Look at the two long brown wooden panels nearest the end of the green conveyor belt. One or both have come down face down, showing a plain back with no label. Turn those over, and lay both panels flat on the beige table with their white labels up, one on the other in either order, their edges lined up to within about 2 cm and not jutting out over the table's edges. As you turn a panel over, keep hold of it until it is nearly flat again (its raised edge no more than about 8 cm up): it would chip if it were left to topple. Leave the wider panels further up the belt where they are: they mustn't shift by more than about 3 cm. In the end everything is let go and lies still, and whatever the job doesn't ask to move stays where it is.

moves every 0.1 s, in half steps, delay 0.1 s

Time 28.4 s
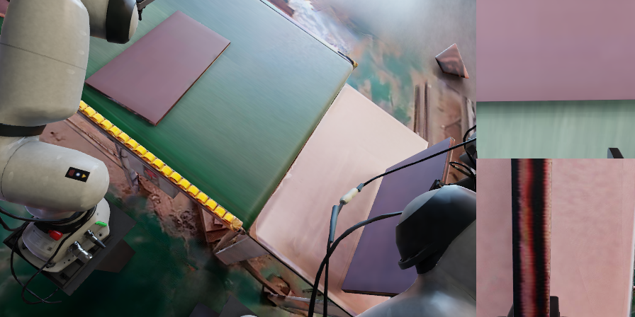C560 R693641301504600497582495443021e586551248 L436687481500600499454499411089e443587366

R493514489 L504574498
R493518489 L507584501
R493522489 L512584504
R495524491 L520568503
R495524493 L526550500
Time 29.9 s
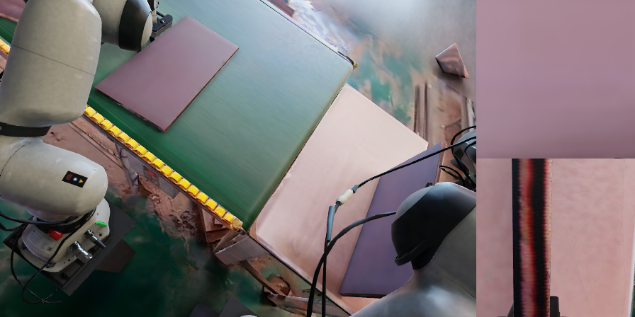C560 R692647301505600495582493443021e585551250 L452704472498600500453499412089e451585364

R456540527492500484490 L578496434
R442542535489500479490 L578496434501502496500
R427546541485500473490 L578496434
R417550547482500471490 L576494435501504496500
R430548531487500477490 L559494447
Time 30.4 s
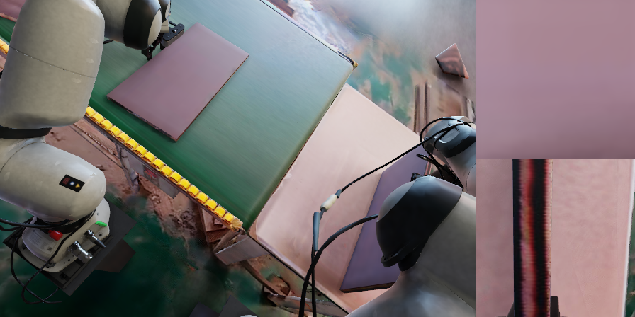C560 R685648309519597485579476444021e578551252 L464704464498600499452499412089e455579360

R431554527487500477490 L557494451
R433556524486500476490 L554494451
R441556517485500478490 L550494456
R435562520481500475490 L557496453
R434568522478500473490 L561496451
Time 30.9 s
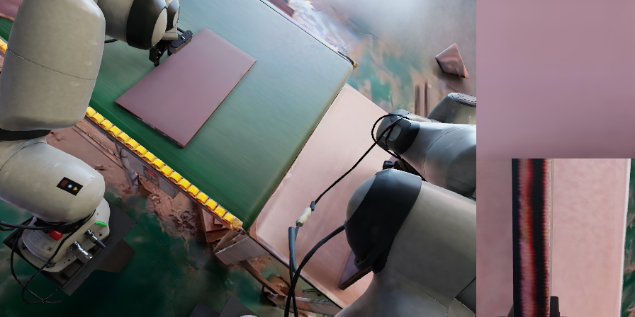C560 R673652319534591476574459447021e568552256 L472704458498600499451498413089e459575357

R442566515480500474490 L557496456
R444572517478498473490 L560494453501502496500
R445576515477498471490 L561494451
R453572508477500474490 L556494455
R453576508477500477490 L559494455
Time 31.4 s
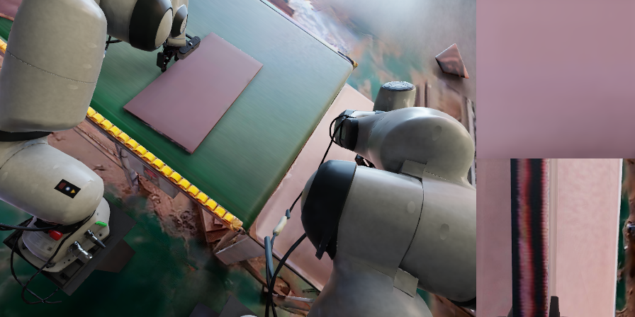C560 R660659327549581468566442452021e558558263 L480704452498600499451498413089e461573354

R453580508479502478490 L563494453502502497500
R462574503481502482490 L556494458
R457584507484502488490 L560494453
R451592510488502493490 L564494451502504494500
R459586503491502498490 L553494458502502494500
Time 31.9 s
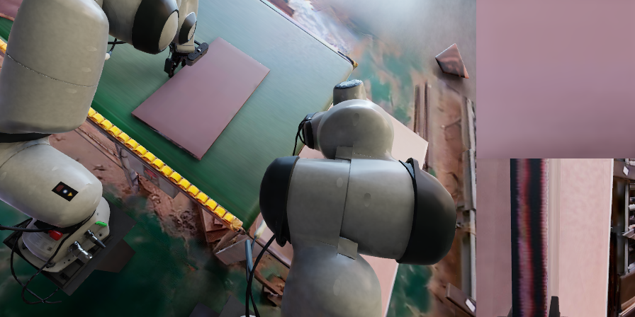C560 R652667334559570461557429459022e550567271 L489704445498600499450498414089e464570351

R455598505494502501490 L559494455
R451610507496504505490 L564494451502502497500
R460600499498504506490 L552494460
R460608499498504509476 L559494455
R458618498500506510475 L564494451501502496500
